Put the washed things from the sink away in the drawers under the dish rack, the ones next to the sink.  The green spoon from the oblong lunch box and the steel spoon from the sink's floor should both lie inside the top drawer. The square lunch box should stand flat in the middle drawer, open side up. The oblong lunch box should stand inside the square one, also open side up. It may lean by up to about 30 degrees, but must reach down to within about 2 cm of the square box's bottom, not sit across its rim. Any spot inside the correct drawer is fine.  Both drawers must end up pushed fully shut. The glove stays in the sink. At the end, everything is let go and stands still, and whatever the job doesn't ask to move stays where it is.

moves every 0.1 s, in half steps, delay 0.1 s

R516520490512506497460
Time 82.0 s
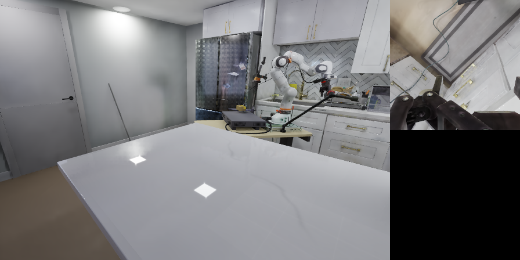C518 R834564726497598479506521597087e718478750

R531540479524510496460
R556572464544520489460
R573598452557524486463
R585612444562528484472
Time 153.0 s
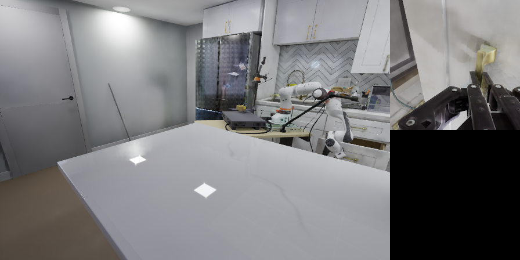C518 R852694648571558539542420543010e797551681

R485500484497496501490
R492500490
R493500492497494501490
R493500492497494501490
R493500492497494501490
R493500492497494501490
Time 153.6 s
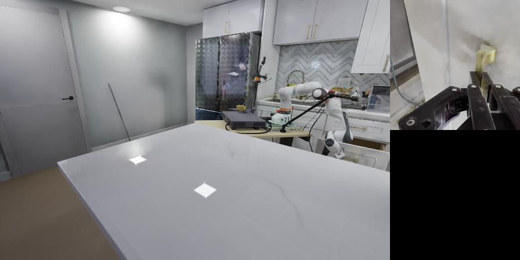C518 R851694647571559538543420543010e796551680

R493500492
R493500492
R493500492
R494500493
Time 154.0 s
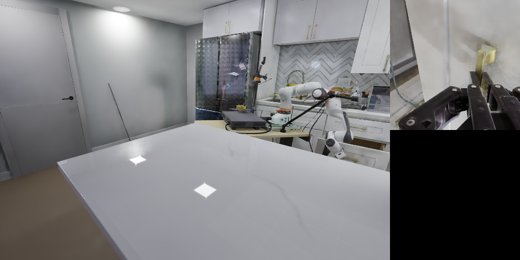C518 R851694646570559539542421544010e796551680

R497500497
hold
hold
R504500502
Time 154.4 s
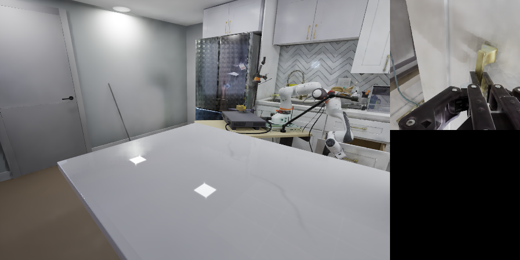C518 R850694645570560539542421545010e796551680

R504500502
R504500502
R504500502
hold
R504500502
hold
R504500502500500500530
R504500502500500500530
R504500502500500500530
R499502506502500501521
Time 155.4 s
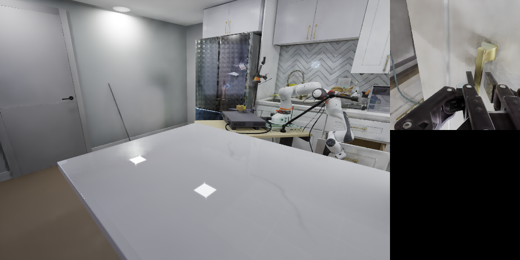C518 R851693644570560539541421546027e796552680

R496504509502502501513
R496504509
R498500510
R501496507
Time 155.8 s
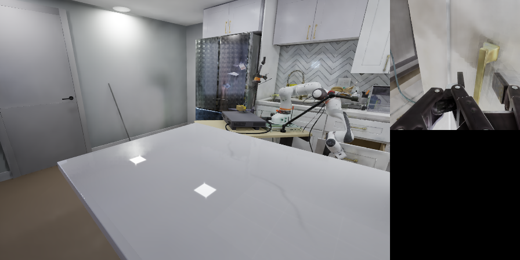C518 R850694645570560539542421545040e796552680

R502494505
R502494505
R502494505
R502494505
R502494505
R498490504502498501500
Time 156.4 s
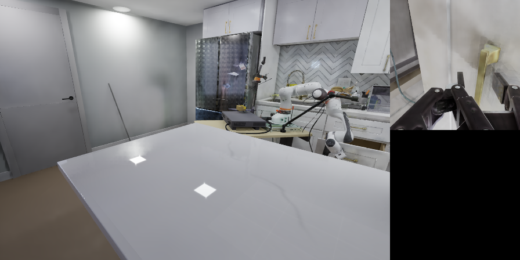C518 R850695645570560539542421545040e796552680

R495484502502496501500
R486472496501490507500
R480458491499484513500
R468430479495472526500
R458406467491464538500
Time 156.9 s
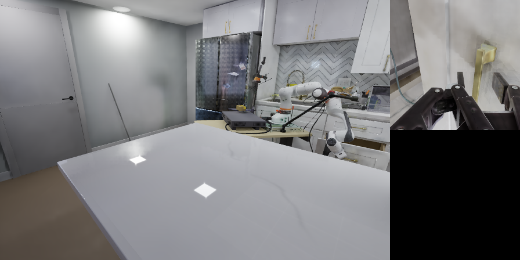C518 R849692644565563542543423547040e798548682

R452380461488456550500
R452362461485452557500
R458352485483448556500
R462348511482444553500
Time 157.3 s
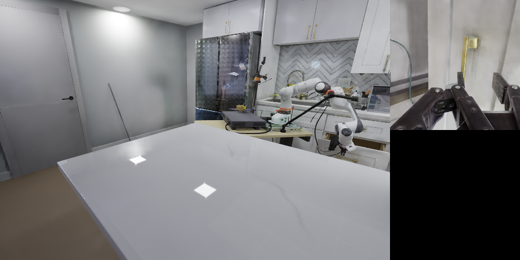C518 R843674638537579549548439563040e804535689

R474348556483436543500
R481350590487432534500
R493356622491428520500
R498362640494428513500
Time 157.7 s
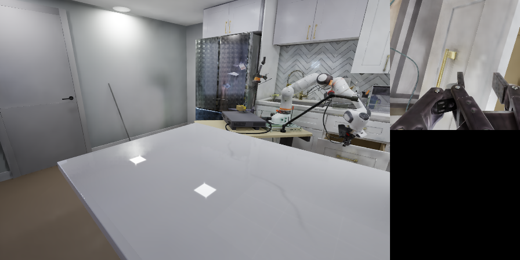C518 R843654648504587549533453582040e809519703

R500368649498428505500
R496372652498430499500
R492374652497434497500
R489374649495436496500
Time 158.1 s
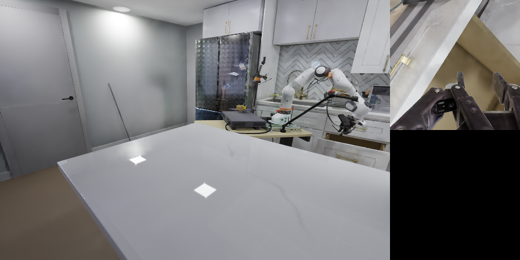C518 R847637672484587547504453588040e807502720

R486374647492438494500
R487376644488442492500
R487378644487444490500
R487378644485450489500
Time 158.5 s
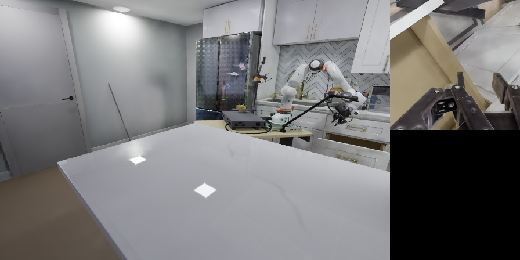C518 R846623694472587540479454586040e798488732

R484380642483454488500
R483380639480456486500
R483380638479458484500
R483382638480460482500
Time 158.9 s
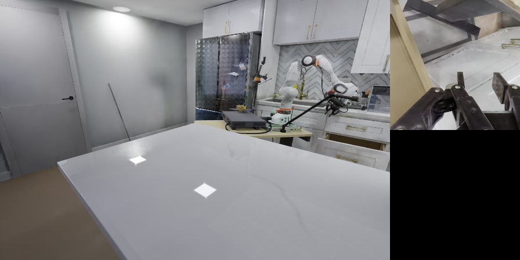C518 R843606723464590526453459578040e776476741

R484386640480462480500
R484392640480464480500
R485400645483466479500
R486406645483468479500
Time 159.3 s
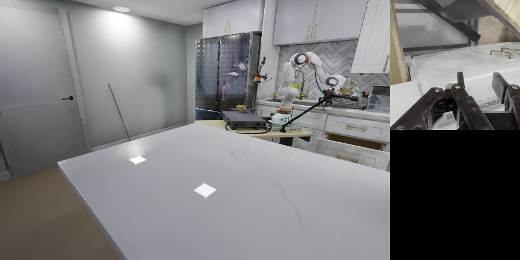C518 R840592749468594512434468569040e757472744

R491418650484470477500
R496426652487472476500
R501440657490472474500
R508452660491474472500
